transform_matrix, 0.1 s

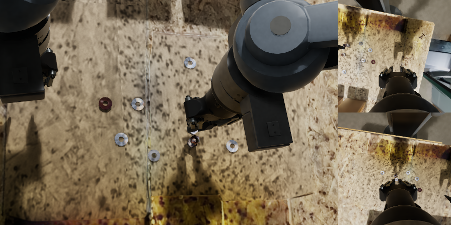R 342 -28 41, 1 0 -100, -9 100 0, 13. L 399 233 42, 0 0 -100, -12 99 0, 32. Camera 148 199 700, 31 -26 -91, -9 -97 25
right matrix: -0.996 -0.091 0.005 0.342 -0.091 0.996 0.000 -0.028 -0.005 -0.001 -1.000 0.041; gripper: 0.013
left matrix: -0.993 -0.121 0.003 0.399 -0.121 0.993 0.001 0.233 -0.003 0.000 -1.000 0.042; gripper: 0.032

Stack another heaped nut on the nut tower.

right matrix: -0.995 -0.098 0.005 0.326 -0.098 0.995 0.000 -0.034 -0.005 -0.001 -1.000 0.043; gripper: 0.000
left matrix: -0.993 -0.122 0.003 0.398 -0.122 0.993 0.001 0.233 -0.003 0.000 -1.000 0.042
